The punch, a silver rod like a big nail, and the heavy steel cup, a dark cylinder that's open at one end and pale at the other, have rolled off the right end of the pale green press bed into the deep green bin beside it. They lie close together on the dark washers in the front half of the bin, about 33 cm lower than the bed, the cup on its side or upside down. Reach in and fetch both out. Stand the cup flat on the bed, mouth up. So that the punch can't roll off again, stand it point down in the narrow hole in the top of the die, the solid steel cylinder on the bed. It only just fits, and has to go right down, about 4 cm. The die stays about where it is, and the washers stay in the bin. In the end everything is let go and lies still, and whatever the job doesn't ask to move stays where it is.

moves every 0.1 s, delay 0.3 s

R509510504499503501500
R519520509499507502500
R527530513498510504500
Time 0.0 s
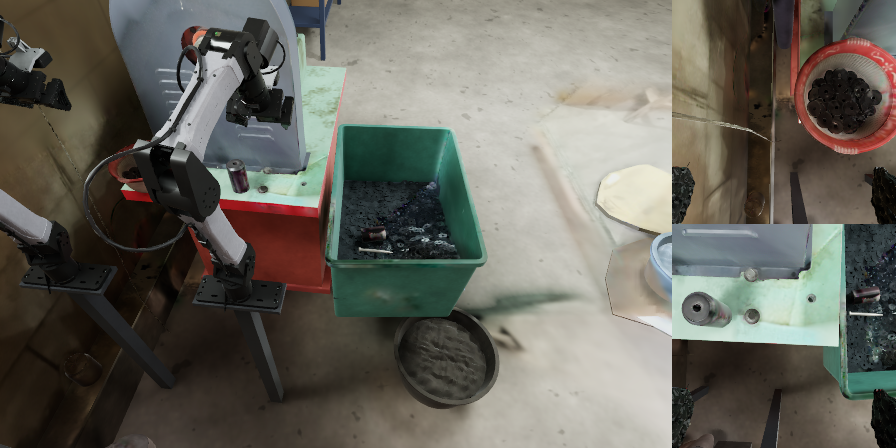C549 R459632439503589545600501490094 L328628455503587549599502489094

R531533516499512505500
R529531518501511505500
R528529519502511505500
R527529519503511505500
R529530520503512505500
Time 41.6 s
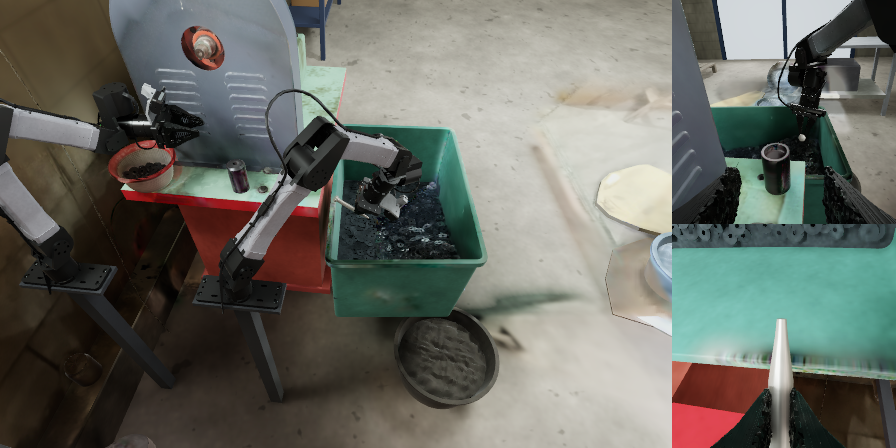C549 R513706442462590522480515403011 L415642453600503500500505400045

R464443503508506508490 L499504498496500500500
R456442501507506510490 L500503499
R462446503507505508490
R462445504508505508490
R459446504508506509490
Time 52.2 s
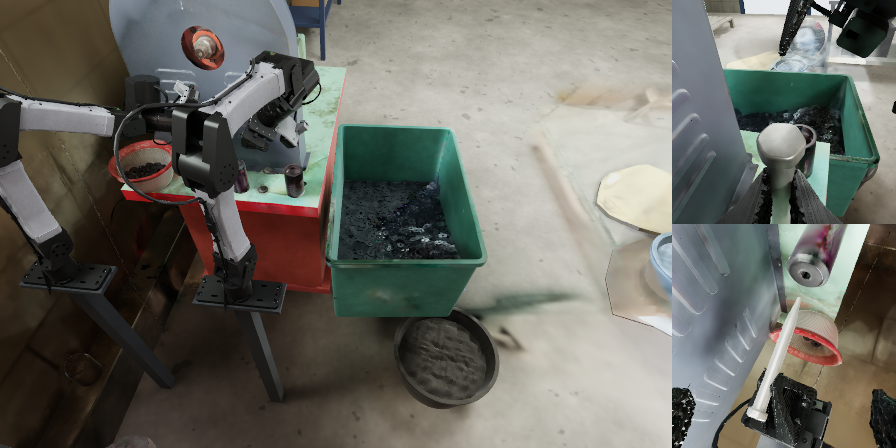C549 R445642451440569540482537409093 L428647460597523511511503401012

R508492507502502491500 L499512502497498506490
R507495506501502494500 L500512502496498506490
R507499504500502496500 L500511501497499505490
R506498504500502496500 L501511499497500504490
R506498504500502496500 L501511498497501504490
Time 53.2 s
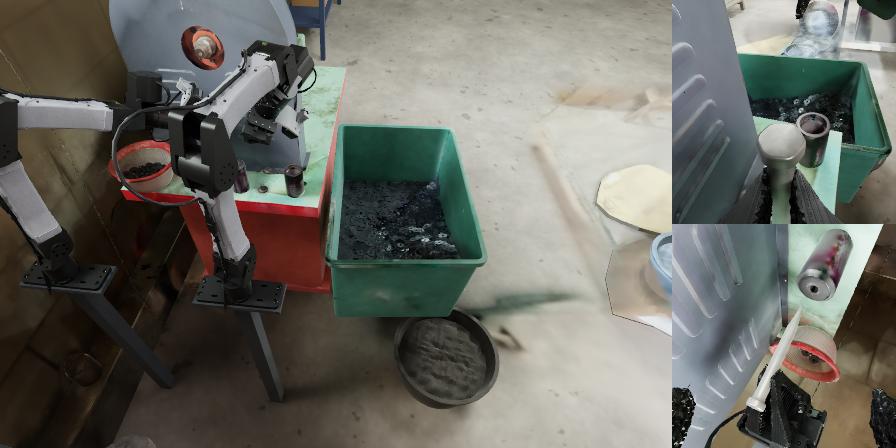C549 R446639453448575541487541410093 L427648463594530516516504401012

R501500503 L501507499
R501500503 L501504499
R501500502
R501500502 L501498499
R501500502 L501497499
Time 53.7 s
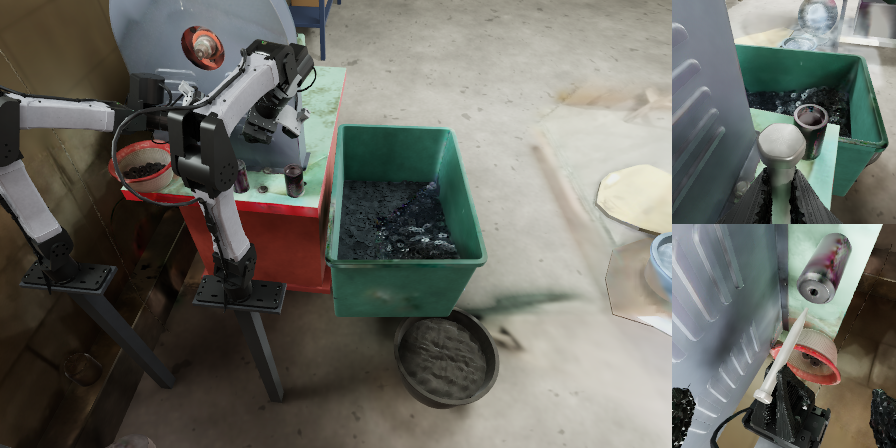C549 R447639453449575541486540409093 L427651463593533515515501401012

L501498499
L501498499
hold
hold
hold
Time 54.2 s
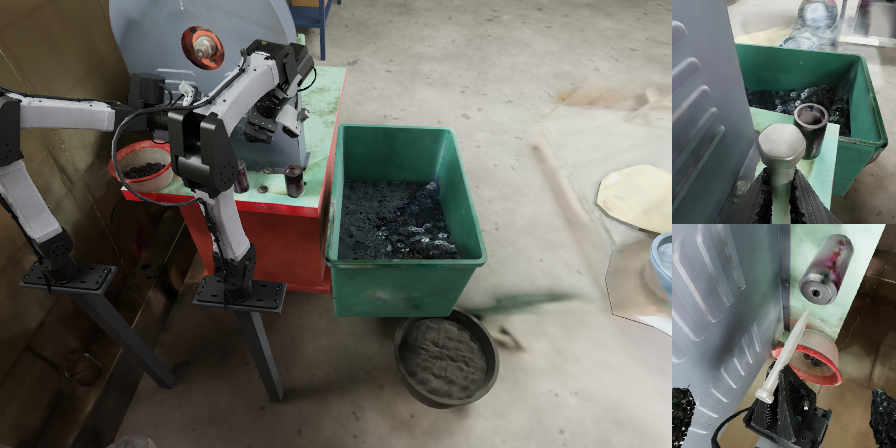C549 R447639453449575542486541410093 L427651463593533515515501401012

L501502499
L502504499
L503507499
L503509499
L503509499
L503508499
L502508499
L502508498
L501508498
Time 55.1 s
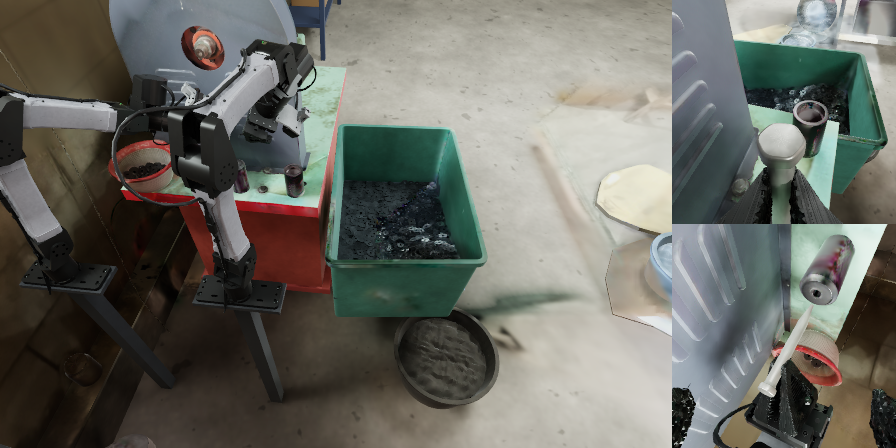C549 R447639453449575542486541410093 L428653463593533514515500401012

L501509497
L500509497
L500509497
L500510497
L500510497
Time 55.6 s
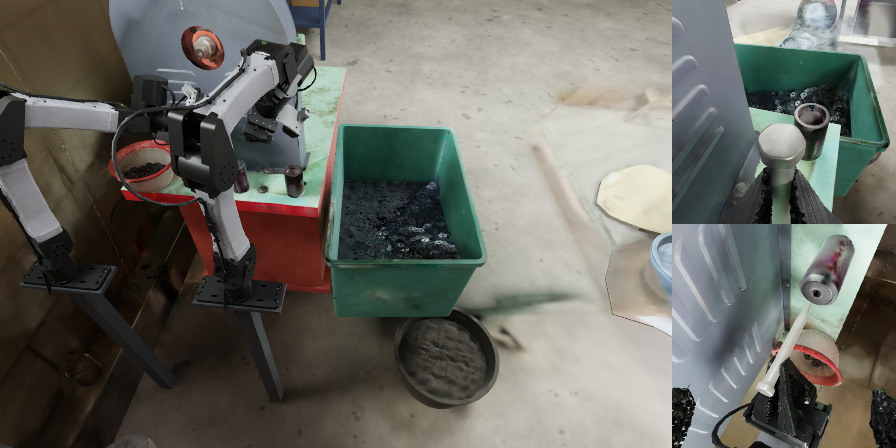C549 R447639453449575542486541410093 L428652463593532515515501401012

L500509498
L499506500
L500502501
L499500501
L499500501
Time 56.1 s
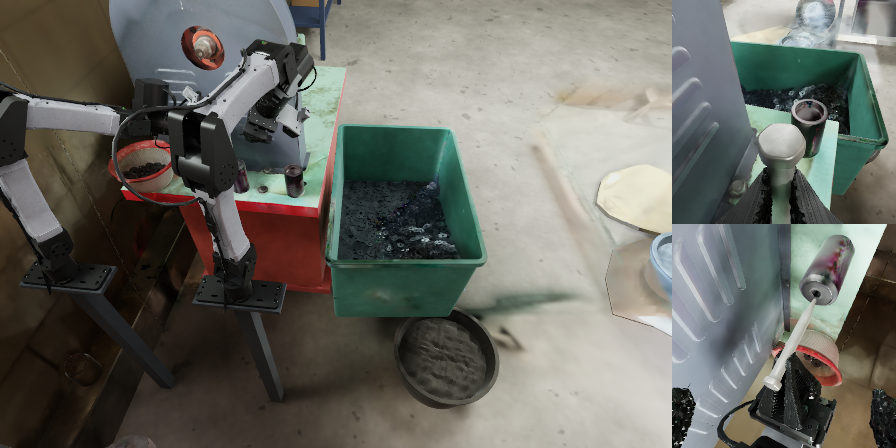C549 R447639453449575542486541410093 L428655463594533514514501401012

L499501500
hold
hold
hold
hold
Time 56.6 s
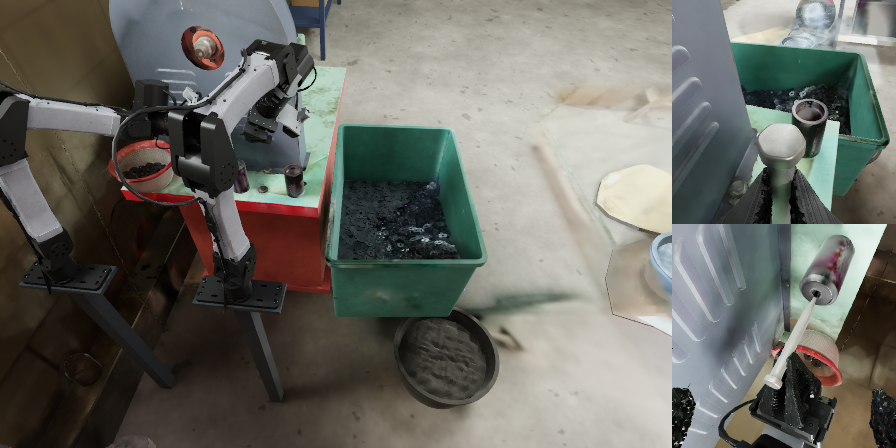C549 R447639453449575542486541410093 L428655463594532514514502401012

L500501501
L501502501
L501504500
L501505501
L501506500
L501506500
L501506500
L501506500
L501507501
L501508501
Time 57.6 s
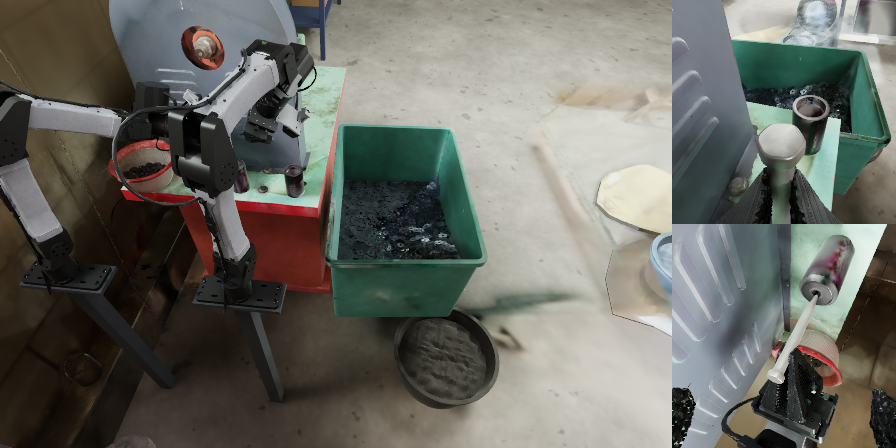C549 R447639453449575542486541410093 L428656463593533515515501401012

L501509501
L501510501
L501507501
L501507501
L501508501
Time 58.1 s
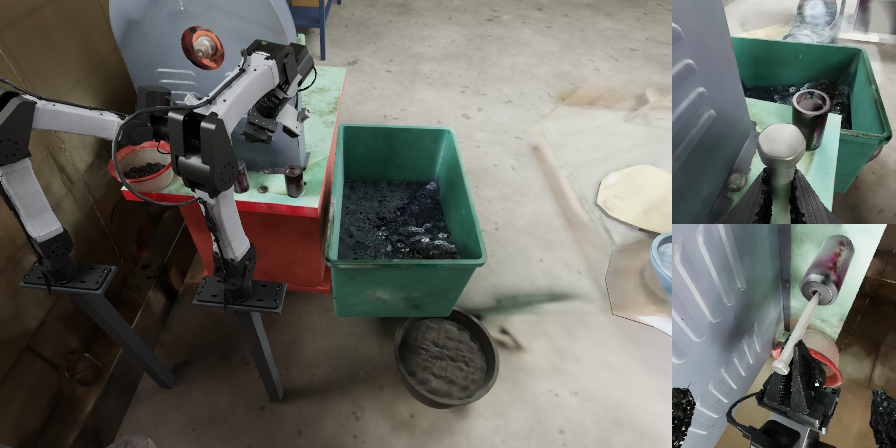C549 R447639453449575542486541410093 L428659463593533515515501401012

L501507501
L501508501
L501508501
L501509501
L501509501
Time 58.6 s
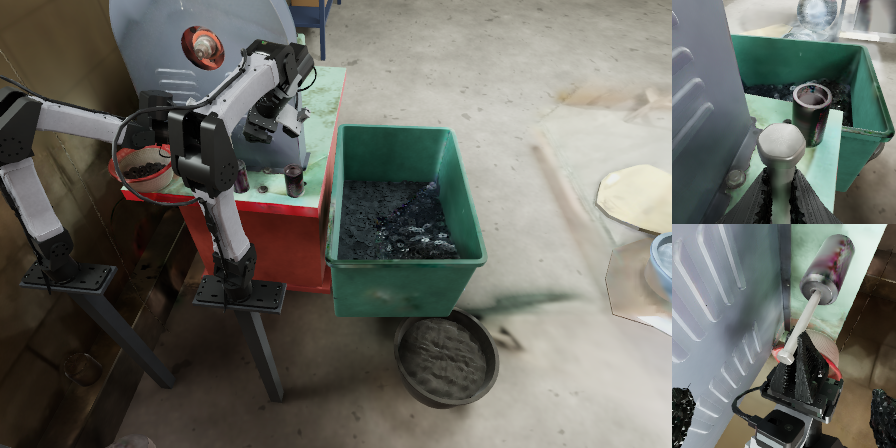C549 R447639453449575542486541410093 L428662463593533515515501401012

L500508500
L500507500
L500507500
L500507501
L500507500
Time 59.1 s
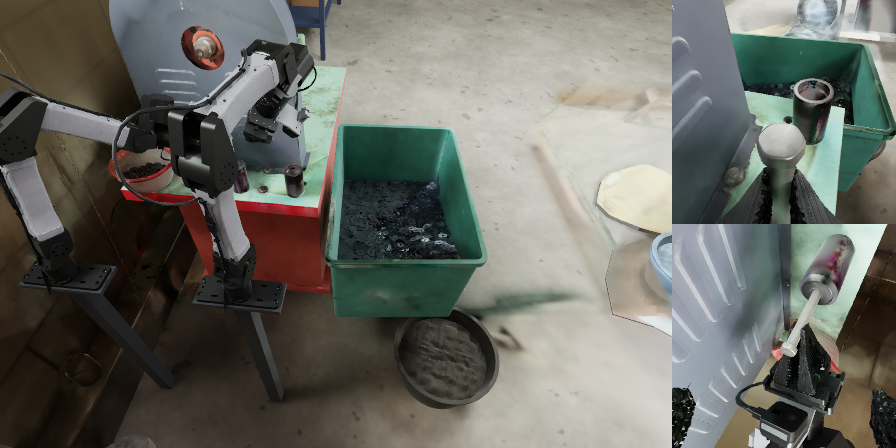C549 R447639453449575542486541410093 L428664463594532515515502401012

L500505500
L500504500
L500504500
L500504501
L500504501
